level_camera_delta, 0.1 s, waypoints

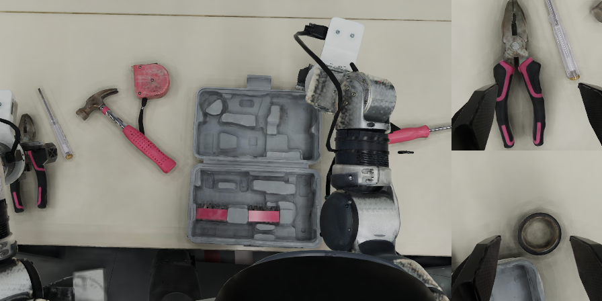R 154 686 306, 15 88 46, 96 -1 -29, 55. L -287 677 189, -4 94 33, 99 0 12, 66. Camera 728, 0 96 27, 100 0 0

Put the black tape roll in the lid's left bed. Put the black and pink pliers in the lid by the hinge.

R501499499500500500499 L487501499500492500502
